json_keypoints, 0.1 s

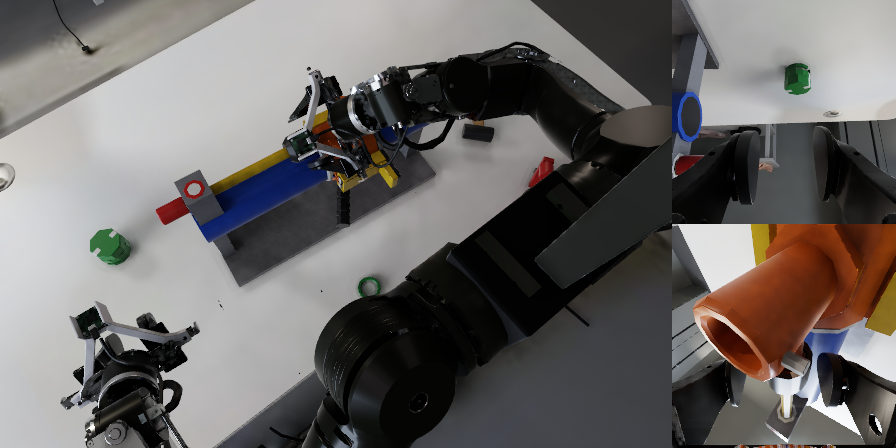R 339 22 222, 51 47 -72, -84 7 -54, 67. L 229 367 221, 71 -4 -71, 6 100 0, 38. Camera -6 206 852, 30 -21 -93, -58 -82 0
{"right": {"points": [278.7, -34.7, 308.6, 376.1, 18.5, 245.3, 302.7, 25.0, 198.3]}, "left": {"points": [144.1, 371.8, 306.0, 230.8, 395.4, 221.4, 227.1, 337.6, 221.3]}}

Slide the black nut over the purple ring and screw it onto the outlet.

{"right": {"points": [309.2, -35.3, 323.7, 388.1, 17.9, 238.6, 305.3, 25.5, 211.5]}, "left": {"points": [144.2, 371.6, 306.3, 231.0, 395.8, 221.7, 227.2, 336.8, 221.6]}}
